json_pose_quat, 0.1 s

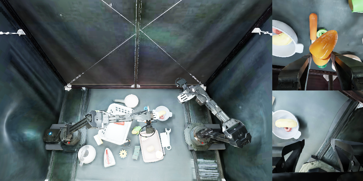R 230 -336 202, 13 7 -99, 51 -86 1, 54. L 139 -84 105, 27 -7 -96, -12 99 -10, 32. Camera -227 25 1247, 45 -2 -89, 0 -100 2
{"right": {"position": [0.230, -0.336, 0.202], "rotation": [0.016, -0.962, -0.261, -0.074], "gripper": 0.054}, "left": {"position": [0.139, -0.084, 0.105], "rotation": [0.135, -0.066, 0.988, -0.043], "gripper": 0.032}}

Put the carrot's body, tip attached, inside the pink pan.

{"right": {"position": [0.230, -0.337, 0.202], "rotation": [0.016, -0.962, -0.261, -0.073]}, "left": {"position": [0.206, -0.046, 0.117], "rotation": [0.157, -0.199, 0.967, -0.034], "gripper": 0.000}}
